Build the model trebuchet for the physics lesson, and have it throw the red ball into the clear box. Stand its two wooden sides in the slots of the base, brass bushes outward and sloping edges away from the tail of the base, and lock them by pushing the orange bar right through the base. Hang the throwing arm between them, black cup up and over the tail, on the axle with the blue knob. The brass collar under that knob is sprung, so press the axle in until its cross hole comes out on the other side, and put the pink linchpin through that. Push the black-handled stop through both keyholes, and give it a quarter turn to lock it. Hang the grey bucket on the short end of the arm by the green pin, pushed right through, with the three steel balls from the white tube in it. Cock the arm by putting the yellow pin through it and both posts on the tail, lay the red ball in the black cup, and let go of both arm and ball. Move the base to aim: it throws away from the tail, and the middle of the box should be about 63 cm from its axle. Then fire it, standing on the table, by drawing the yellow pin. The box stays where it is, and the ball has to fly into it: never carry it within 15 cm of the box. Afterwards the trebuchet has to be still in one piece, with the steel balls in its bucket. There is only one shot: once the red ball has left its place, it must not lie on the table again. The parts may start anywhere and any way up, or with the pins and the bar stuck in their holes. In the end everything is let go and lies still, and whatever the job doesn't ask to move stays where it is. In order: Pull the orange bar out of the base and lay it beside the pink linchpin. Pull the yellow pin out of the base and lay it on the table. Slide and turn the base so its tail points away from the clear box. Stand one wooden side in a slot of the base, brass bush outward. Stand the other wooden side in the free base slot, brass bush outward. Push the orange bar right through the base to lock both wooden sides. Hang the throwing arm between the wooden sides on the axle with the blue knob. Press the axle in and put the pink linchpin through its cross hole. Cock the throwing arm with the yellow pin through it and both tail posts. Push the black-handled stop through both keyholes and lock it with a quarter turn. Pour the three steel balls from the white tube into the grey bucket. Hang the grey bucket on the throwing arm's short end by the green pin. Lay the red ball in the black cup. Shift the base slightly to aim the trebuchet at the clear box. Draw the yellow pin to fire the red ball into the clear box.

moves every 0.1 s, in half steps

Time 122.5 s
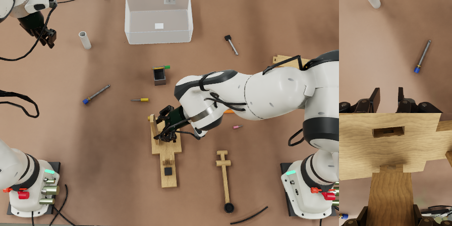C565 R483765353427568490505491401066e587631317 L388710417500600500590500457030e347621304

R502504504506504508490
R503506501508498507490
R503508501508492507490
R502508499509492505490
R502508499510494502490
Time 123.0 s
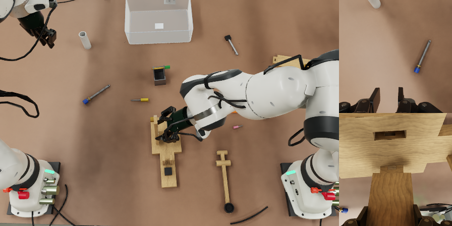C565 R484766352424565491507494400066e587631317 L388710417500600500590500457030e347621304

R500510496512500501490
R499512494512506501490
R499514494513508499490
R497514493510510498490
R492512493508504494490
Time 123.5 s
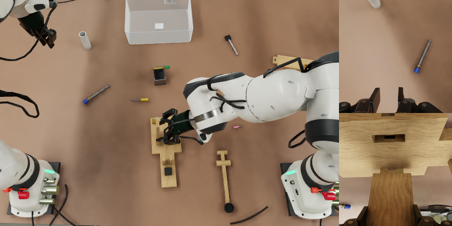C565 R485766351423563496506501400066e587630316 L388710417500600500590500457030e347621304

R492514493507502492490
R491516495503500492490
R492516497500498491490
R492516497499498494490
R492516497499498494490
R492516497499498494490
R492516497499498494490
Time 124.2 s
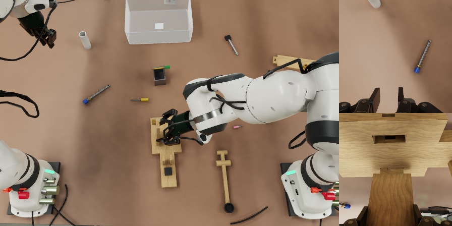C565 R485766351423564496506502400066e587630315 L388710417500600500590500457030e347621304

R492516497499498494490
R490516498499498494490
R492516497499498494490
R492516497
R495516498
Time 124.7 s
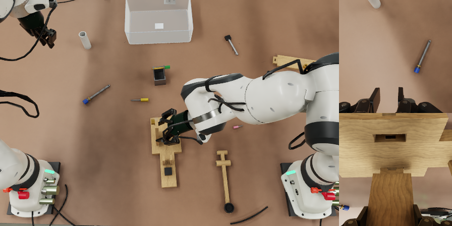C565 R485766351424565495507501400066e587631315 L388710417500600500590500457030e347621304

R495516498
R495516498
R495516498
R496516497
R496516497
R496516497
R496516497
R495514498501500493490
R490512498503500488490
R494514501498500490490
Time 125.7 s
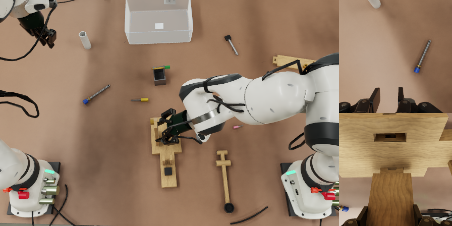C565 R484766351426567495507501400066e586631315 L388710417500600500590500457030e347621304

R498516505492502497490
R504518505494502505490
R507522501497502512490
R505520497503502512490
R506524493510502511490
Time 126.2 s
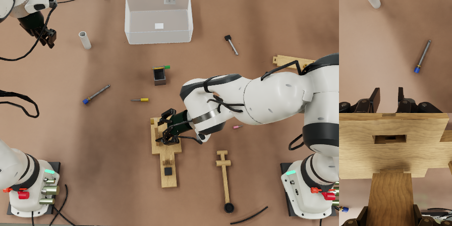C565 R485767351424565495507500400066e586631315 L388710417500600500590500457030e347621304

R501524493512502501490
R497522493512500492490
R494520496504500489490
R492518502498500486490
R497514504495502494490
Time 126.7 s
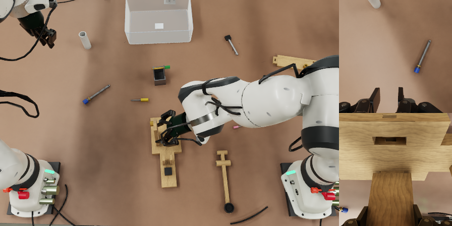C565 R484768351426567497508503400066e585632314 L388710417500600500590500457030e347621304

R501510502495502503490
R501510502
R501510502
R501510502
R501508502
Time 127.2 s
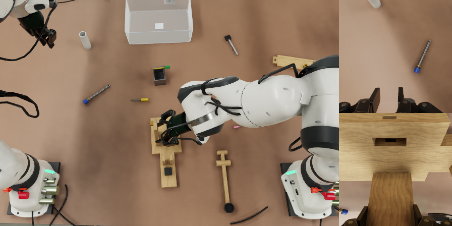C565 R484769351426567496508502400066e585632314 L388710417500600500590500457030e347621304

R501508502
R500506500
R500506500
R500506500
R500506500
R500506500
R500506500
R500506500
R500506500
R500506500
R500506500499502503516
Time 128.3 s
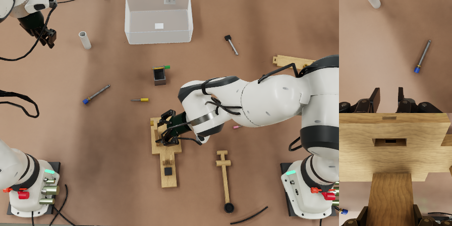C565 R484769351426567496508502400066e584632314 L388710417500600500590500457030e347621304

R500506500499502503516
R500506500499502503516
R496502497500502504511
R486486489498500505500
R484478485498498505500
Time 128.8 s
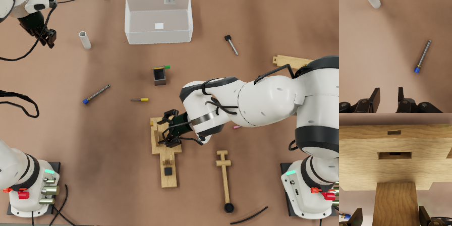C565 R486773353426568497506502400082e583633314 L388710417500600500590500457030e347621304

R485478487
R490480487
R493484490
R499488494
R503494496
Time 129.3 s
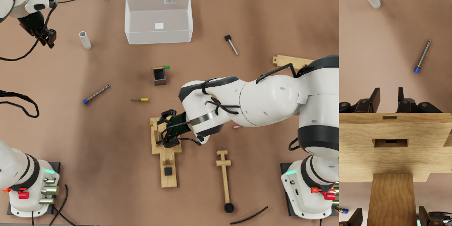C565 R484769351425566496507502400082e584633314 L388710417500600500590500457030e347621304

R505500497
R508504498
R508506498
R506504499
R504502498
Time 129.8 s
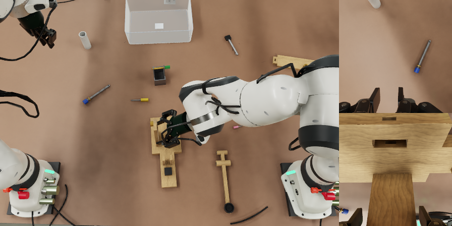C565 R484770351425566496507502400082e584632314 L388710417500600500590500457030e347621304

hold
hold
hold
hold
hold
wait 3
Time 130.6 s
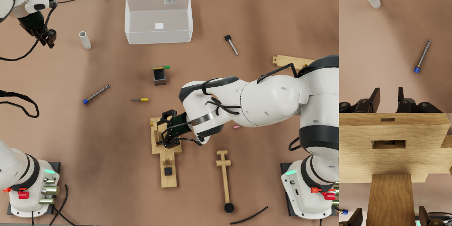C565 R485770351425566496507502400082e584632314 L388710417500600500590500457030e347621304

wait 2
R505496502
R510492502
R523482502
R535472504
R552464507500496500500
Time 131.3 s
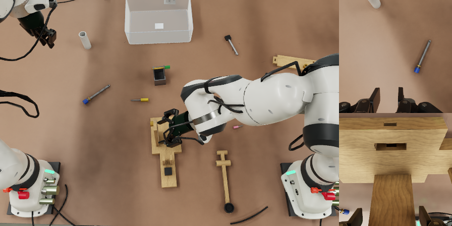C565 R487768351426567496507502400082e587631315 L388710417500600500590500457030e347621304

R565458511499492498500
R578460521499482494500
R586466528500476491500
R589476540501468488500
R589486544501464488500
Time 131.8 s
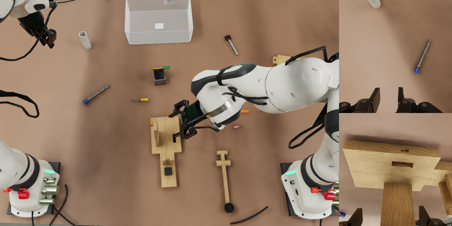C565 R502763357433573488522504403082e597625318 L388710417500600500590500457030e347621304

R565492529499472494500
R565498525497470493500
R568502523498464490500
R554502517497470493500
R558500526498468492500
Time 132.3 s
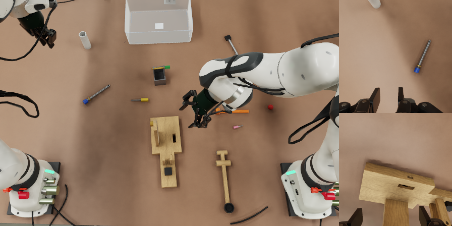C565 R515764365444579477542504409082e602623321 L388710417500600500590500457030e347621304

R566502527500464491500
R554500521499470494500
R557500528499470494500
R562500533500464491500
R550500527501470493500
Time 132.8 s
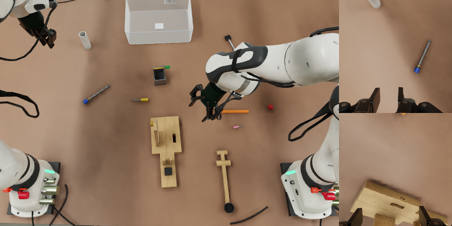C565 R527765371456585470560503420082e605623324 L388710417500600500590500457030e347621304

R554500534501468493500
R561502535503462492500
R551502529502468495500
R558504534504464494500e498506523
R567508539506460493500
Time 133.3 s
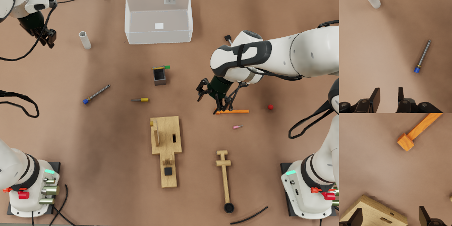C565 R538765378468589468574503433082e606623326 L388710417500600500590500457030e347621304

R555508532504466494500
R558508534504464494500
R564510536506460493500
R553510528504464494500
R563510535504462494500
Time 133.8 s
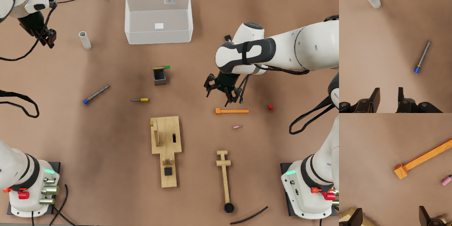C565 R549765385479593470586503449082e608623328 L388710417500600500590500457030e347621304

R572512539506458493500
R562512533504466494500
R566512537506464493500
R572512541507460492500
R560512534506466493500
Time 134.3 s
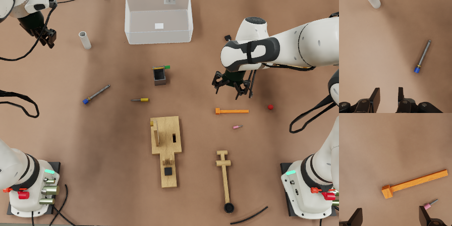C565 R561766391489596474595502469082e609623329 L388710417500600500590500457030e347621304

R567512539506464495500
R575514547511460495500
R563514541509466496500
R571516544510464498500
R578518543513460499500
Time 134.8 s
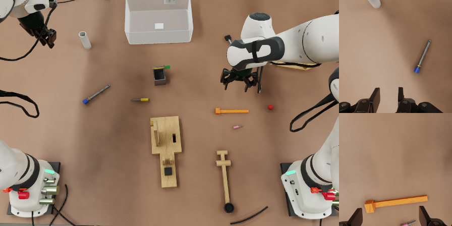C565 R571766399496598480599502489082e610623330 L388710417500600500590500457030e347621304

R567518535510466498500
R574516536511464499500
R579514540513460499500
R568512532511466499500
R573512534512464501500
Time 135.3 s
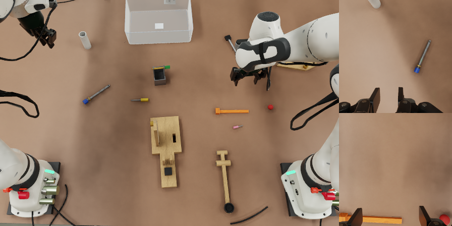C565 R583768407501599490599500510082e611623332 L388710417500600500590500457030e347621304

R579510536512460503500
R566508528509466505500
R574508529509464505500
R578506534511460506500
R566506527509466505500
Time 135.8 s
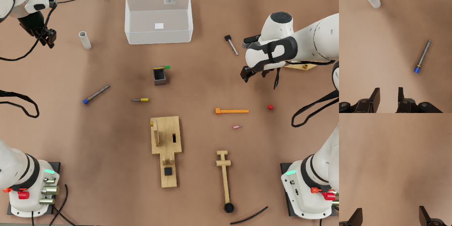C565 R595769415500600499595500531082e614622333 L388710417500600500590500457030e347621304

R572506530510464506500
R576506535512460507500
R564506527510466506500
R566508528509464509500
R568510532510462511500
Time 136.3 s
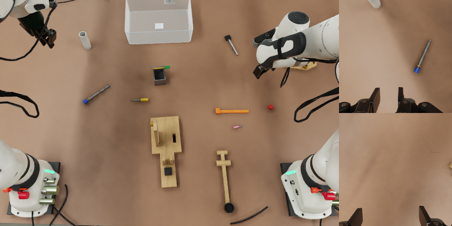C565 R607769422497600506586500550082e617622335 L388710417500600500590500457030e347621304

R555510527509468509500
R566512533509466509500
R571516537511462510500
R559516532509466509500
R570518540509464509500
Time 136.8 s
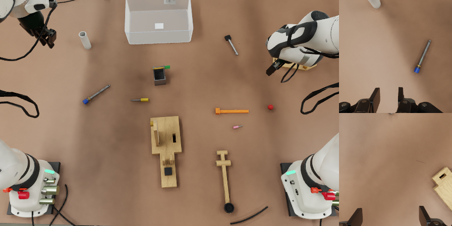C565 R618769427488599512574501567082e620623338 L388710417500600500590500457030e347621304

R573520547509460509500
R560520543508468507500
R563524545507464510500e511524557
R563524545504460514500
R549524539502466514500
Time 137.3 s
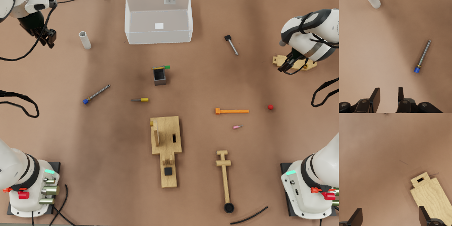C565 R630769435481597516559498581082e623625343 L388710417500600500590500457030e347621304

R556524544503464516500
R559524550504460518500
R545524543503466516500
R545526545501466517500
R539526541501468517500
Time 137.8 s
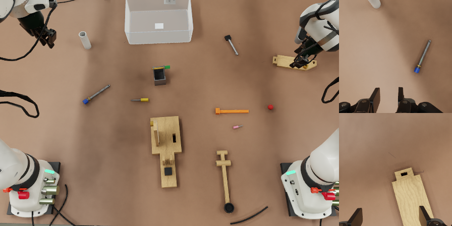C565 R642770441472595514542499591082e627628350 L388710417500600500590500457030e347621304

R535526541501468517500
R528526536503476516500
R522524532502478514500
R515524528502480514500
R510522526502482514500
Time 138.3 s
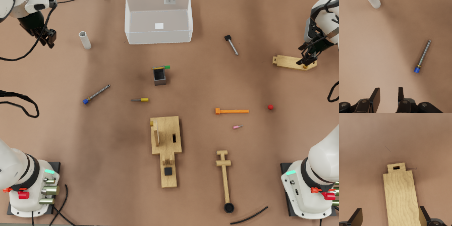C565 R649770445466593511530499595082e630632356 L388710417500600500590500457030e347621304

R509520524501484515500
R508520523501486515500
R502518519501488513500
R504518518501488513500
R501518517501488513500
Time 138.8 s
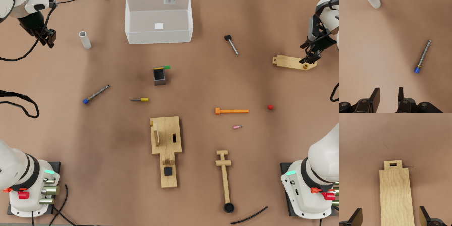C565 R651771447464593509524500597082e631634359 L388710417500600500590500457030e347621304

R501518515501488513500
R500518513501490513500
R496518511501492511500
R493518508501494511500
R491516509501494511500
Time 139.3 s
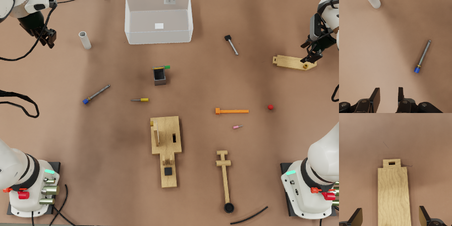C565 R653771448463592509522500598082e632635361 L388710417500600500590500457030e347621304

R490516507501494511500
R490516507501496511500
R494514507500496509500
R498512505501498506500
R498506505
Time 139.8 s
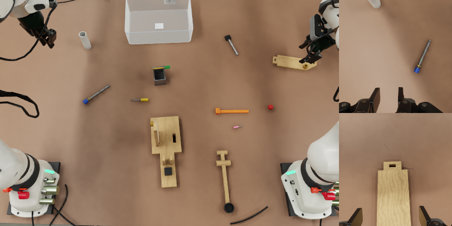C565 R652773449458591508520501598082e633637363 L388710417500600500590500457030e347621304

hold
R498496501
R497494499
R498496496
R498496496
R498496496
R498496496
R498496496
R498496496
R496510495
R492522497
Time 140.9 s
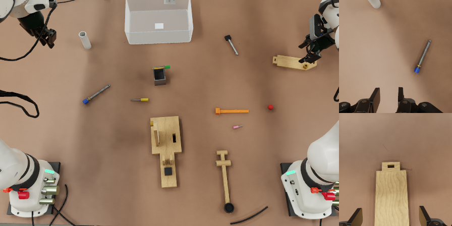C565 R651774449458590508520500598082e633638364 L388710417500600500590500457030e347621304

R487544500
R487558501
R491568504
R501564506499500494500
R504558509501500493500
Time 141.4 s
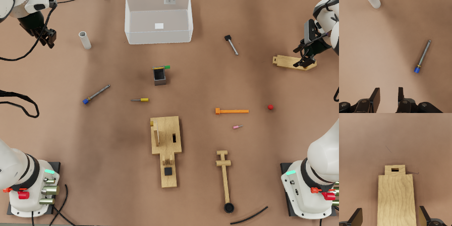C565 R647781448456589507520502598082e632640366 L388710417500600500590500457030e347621304

R507548514504500494500
R508542516504500494500
R508538516504500494500
R509536515502500495500
R510532517502500495500
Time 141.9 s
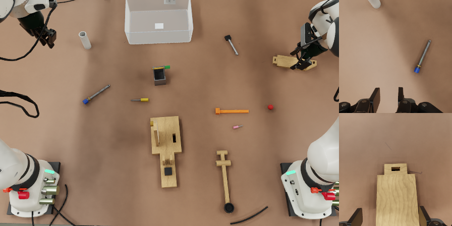C565 R646785448456590507520502598082e631643368 L388710417500600500590500457030e347621304

R512532516504500494500
R510532517504500494500
R511530515504500494500
R513526514
R513522514
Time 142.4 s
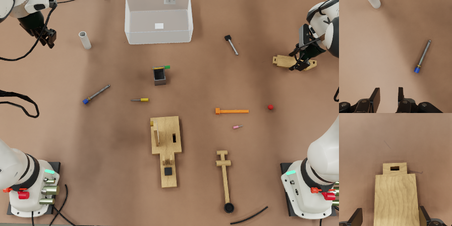C565 R645787448456590507520502598082e631644370 L388710417500600500590500457030e347621304

R515518513
R513516514
R511514510
R508512507
R504506505
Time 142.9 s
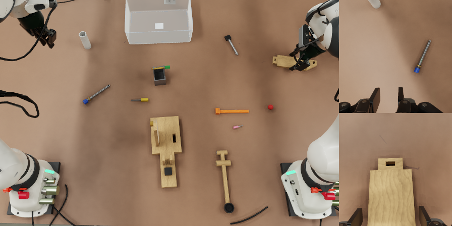C565 R647790450458591508520500598082e631645371 L388710417500600500590500457030e347621304

hold
hold
hold
hold
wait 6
R498498496500500500460
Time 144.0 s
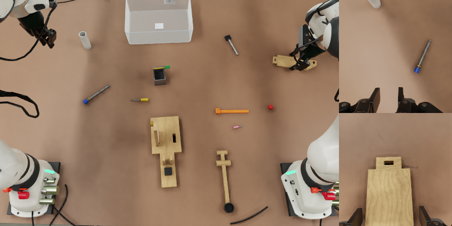C565 R647790450459591508520500598080e631646371 L388710417500600500590500457030e347621304

R498498496500500500460
R498498496500500500460
R498498496500500500460
R498498496500500500460
R498498496500500500460
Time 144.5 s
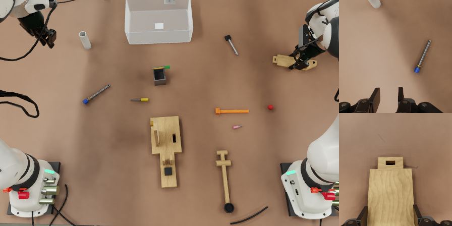C565 R647790450459591508520500598065e631646371 L388710417500600500590500457030e347621304

R498498496500500500460
hold
hold
hold
hold
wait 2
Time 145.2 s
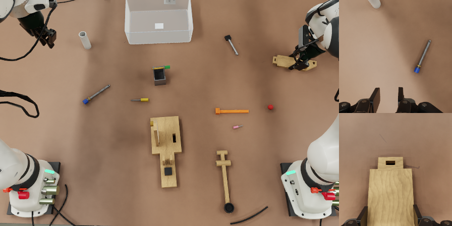C565 R647790450459591508520500598065e631645371 L388710417500600500590500457030e347621304

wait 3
R501492502
R501486502
R491472500497502504490
R482460495495504504490
R460442486489510510490
R437428474484516514490
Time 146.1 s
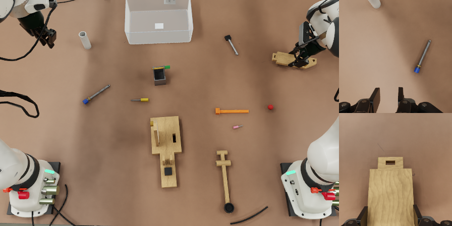C565 R645786451458590510522499598065e631643369 L388710417500600500590500457030e347621304

R422428466479520516490
R417432460475520518490
R415438456475520516490
R445458462479514512490
R446462461476516511490
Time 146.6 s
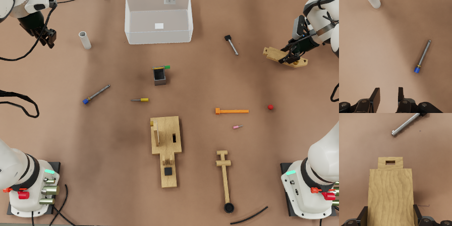C565 R629774448449586508534511594065e629636361 L388710417500600500590500457030e347621304

R441462459476518514490
R429456458472520515490
R444464466477516513490
R437462465476516514490
R432462463474520515490
